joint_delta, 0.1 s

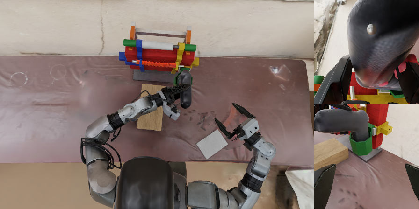R joints 6 -48 -41 -12 42 19 66, 253 -258 208, 74 64 -22, 66 -75 4, 81. L joints -69 33 -58 2 19 -2 -14, 337 -112 200, 43 -89 -16, -20 7 -98, 49. Camera 158 2 860, 17 -1 -98, 4 -100 2

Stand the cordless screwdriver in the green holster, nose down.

R500500500500500500500501 L500499500501492492492457
